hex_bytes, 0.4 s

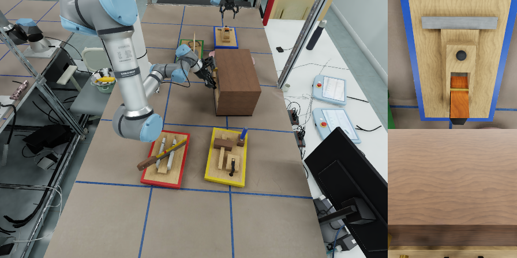R 138 860 934, 62 79 1, 2 0 -100, 37. L 291 812 1668, -2 90 -44, 100 0 -3, 87. Camera 1006, 1 82 57, 100 -1 0

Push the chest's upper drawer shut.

8157F77FE80080080095D800800800800800800005
